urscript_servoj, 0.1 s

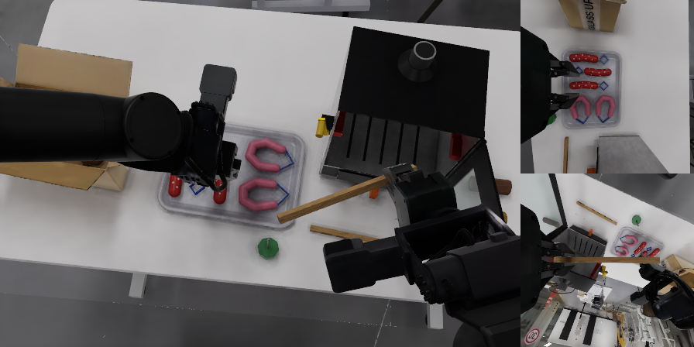R joints -33 -53 67 -140 61 51 62, 415 -114 289, 69 21 -70, 61 36 71, 10. L joints 95 146 57 -89 142 15 46, 460 149 101, 21 -1 -98, -1 -100 0, 35. Camera 153 21 894, 37 6 -93, 17 -99 0
servoj([-0.5700, -0.9334, 1.1627, -2.4513, 1.0694, 0.8857, 1.0835]) # right
rq_move(231) # right
servoj([1.6506, 2.5477, 0.9945, -1.5560, 2.4812, 0.2605, 0.8011]) # left
rq_move(172) # left

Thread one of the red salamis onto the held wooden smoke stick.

rq_move(255) # right
servoj([1.6712, 2.5737, 0.9903, -1.5070, 2.4921, 0.2723, 0.7901]) # left
rq_move(173) # left
